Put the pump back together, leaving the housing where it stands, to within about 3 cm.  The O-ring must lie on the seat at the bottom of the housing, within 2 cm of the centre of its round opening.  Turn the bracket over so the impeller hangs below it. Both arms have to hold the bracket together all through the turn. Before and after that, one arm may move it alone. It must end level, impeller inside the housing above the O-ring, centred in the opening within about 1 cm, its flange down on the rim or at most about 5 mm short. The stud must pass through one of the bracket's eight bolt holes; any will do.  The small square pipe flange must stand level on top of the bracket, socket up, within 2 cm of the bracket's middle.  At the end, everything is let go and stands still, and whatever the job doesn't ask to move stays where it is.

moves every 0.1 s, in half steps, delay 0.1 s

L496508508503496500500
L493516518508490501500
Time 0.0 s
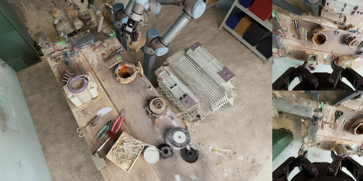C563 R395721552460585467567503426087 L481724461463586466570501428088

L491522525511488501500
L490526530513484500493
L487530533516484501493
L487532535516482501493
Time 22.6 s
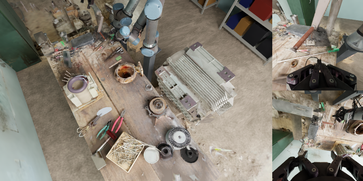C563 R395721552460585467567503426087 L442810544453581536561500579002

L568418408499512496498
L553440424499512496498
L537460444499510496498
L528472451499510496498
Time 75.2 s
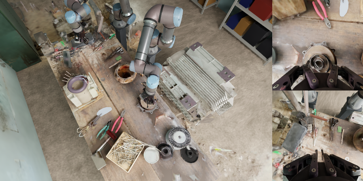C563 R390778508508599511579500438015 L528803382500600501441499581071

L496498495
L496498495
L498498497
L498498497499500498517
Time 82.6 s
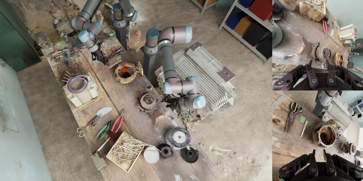C563 R441784454540590484575458449032 L555783367448580530435440546054

R536506462494498492500 L518504491510494510492
R536506462494498492500 L517508492510494510492
R536504462494498492500 L517510492509492511490
R536504462495500494500 L517512492509492511500
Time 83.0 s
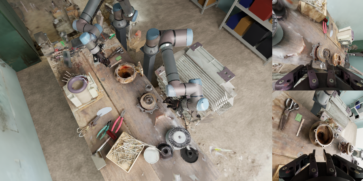C563 R445785449543589483574454451032 L557784366444577532436436542048

R536504462495500494500 L517512492509492511500
R536506462495500494500 L515512493509492511500
R536506462495498494500 L516512495509494511500
R536506462495498494505 L512518496507494510500
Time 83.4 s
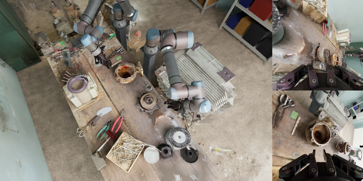C563 R449785445545587481573451452032 L559785365440573533438431538044

R535506460494498492505 L507522500506496508500
R535504460494498492505 L503528500506496508500
R536504462492498493505 L500530503505496506500
R536504462494498495500 L498532501505496506500
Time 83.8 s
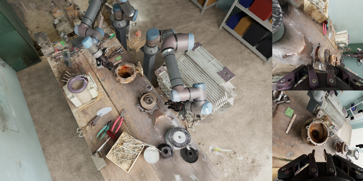C563 R453786440548585479572448454036 L559787365437570534439428534044

R536504462494500495500 L497534502505496506500
R536506462495500494500 L497536502504496505500
R536506462495500494500 L497536502504496505500
R536506462495498494500 L495536504
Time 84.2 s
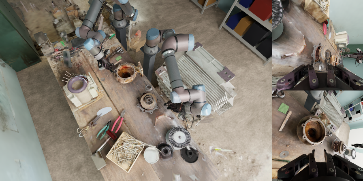C563 R457786436550583477571445455037 L559791365434567534441426532044

R536506462495498494500 L494534505
R536506462494498492500 L492534506
R536504462494498492500 L490534507
R536504462494498492500 L490532507
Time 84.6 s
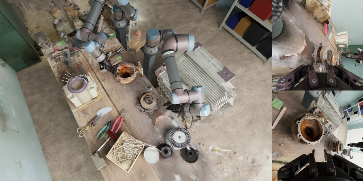C563 R461787432552582475569442457037 L558796366433566534441425531044

R536504462495498494500 L488530507
R536506462495498494500 L489528506
R535506463495500494500 L489526506501500502500
R535506463495500494505 L488528504
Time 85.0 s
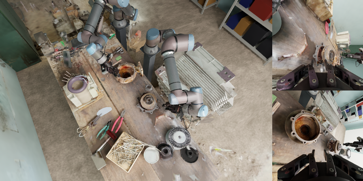C563 R465787427555579474568439459037 L557800367433566534441425530044

R535506463495500494505 L486526505
R536506462495498494505 L486530505
R536506462494498492505 L488532507
R538506464492498493500 L488532507
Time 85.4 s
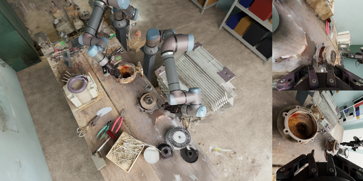C563 R469788423557577472566437460041 L555803367433566534442425530044

R538506464492498493500 L488532507
R538506464494498495500 L488530507
R538506464495498494500 L488528507
R536508465495500494500 L489524506
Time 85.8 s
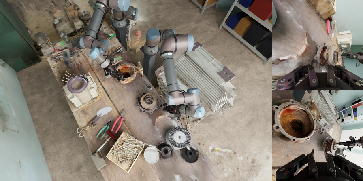C563 R473788418559575471565434463042 L554807368433565535442424530044

R536510465495500494500 L491520505
R536512465495500494500 L492516503
R536514465495498494500 L492512503
R536514465495498494500 L492512503
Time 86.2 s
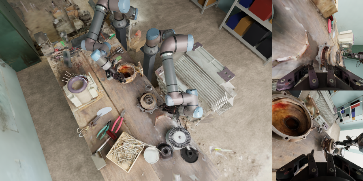C563 R477789414561573469563432464042 L553811369433565535442424530044

R536514465495498494500 L492510503
R537514466496498495500 L494510502
R537514466496500495500 L494510502
R537518466496500495500 L496506501
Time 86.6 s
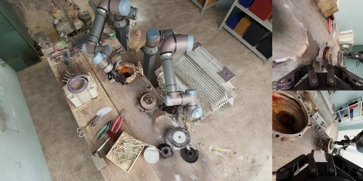C563 R481791410563571468562429466042 L552812369433565535442424530044

R537522469496500495500 L497504500
R537524469496498495500
R535526470
R536526472496498495500
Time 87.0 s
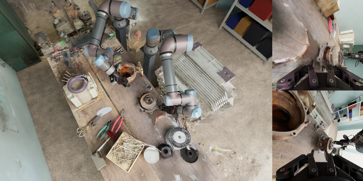C563 R485793406564569467561428467042 L552813370433565535442424530044

R536526472
R530522477
R529526478
R530528480498500497500
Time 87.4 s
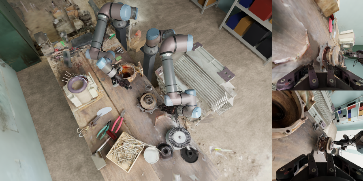C563 R489796403566568467560426468042 L551813369433565535442424530044

R530532480
R531534478
R531534478
R531534478498500497500
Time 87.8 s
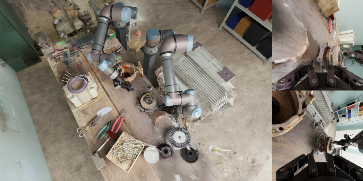C563 R492799401566567466559426469042 L551813369433565535442424530044

R529534482
R528534484
R525532486
R523530487
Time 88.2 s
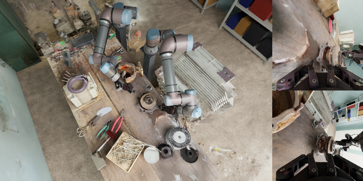C563 R496803398567566465558425469042 L551813369433565534442424530044

R521528489
R520526490
R517526492
R515524493
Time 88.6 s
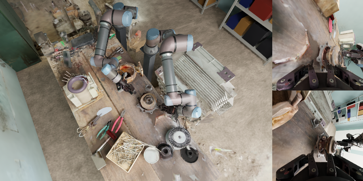C563 R498806397567566465558425470042 L551813369433565534442424530044

R514522495
R512520493
R511516494
R511514494
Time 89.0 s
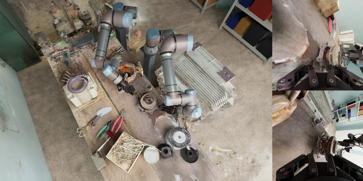C563 R499808396567566465558425470042 L551813369433565534442424530044

R509514495
R509514495
R508512497
R508512497
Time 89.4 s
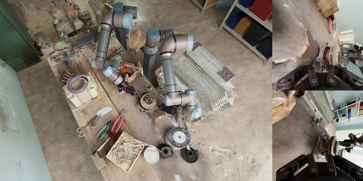C563 R500810396567566465558425470042 L551813369433565534442424530044

R506512498
R506510498
R506510498
R506510498
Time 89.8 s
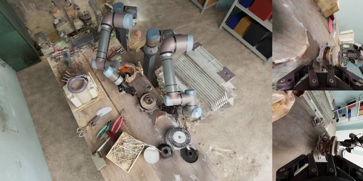C563 R501811395567566465558425470042 L551813369433565534442424530044

R506510498
R506510498
R508510497
R508510497
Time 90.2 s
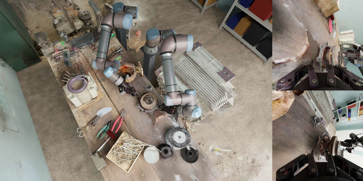C563 R501811395567566465558425470042 L551813369433565534442424530044

R508510497
R506510498
R506508498
R504508499
